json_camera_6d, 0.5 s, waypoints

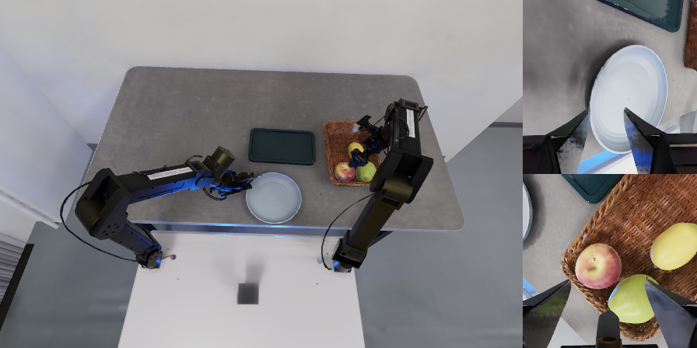R 335 -52 946, -32 46 83, 72 -46 53, 83. L -56 50 937, 53 25 81, 84 -27 -47, 37. Camera 921, 2 -48 -88
{"right": {"position": [0.335, -0.052, 0.946], "rotation": [-0.618, -0.764, 0.184, 0.719, -0.455, 0.526], "gripper": 0.083}, "left": {"position": [-0.056, 0.050, 0.937], "rotation": [-0.100, -0.931, 0.352, 0.840, -0.269, -0.472], "gripper": 0.037}}

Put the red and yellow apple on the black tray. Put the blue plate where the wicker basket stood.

{"right": {"position": [0.327, -0.046, 0.955], "rotation": [-0.667, -0.721, 0.187, 0.695, -0.512, 0.504], "gripper": 0.084}, "left": {"position": [-0.062, 0.067, 0.951], "rotation": [-0.063, -0.922, 0.383, 0.836, -0.258, -0.485], "gripper": 0.036}}
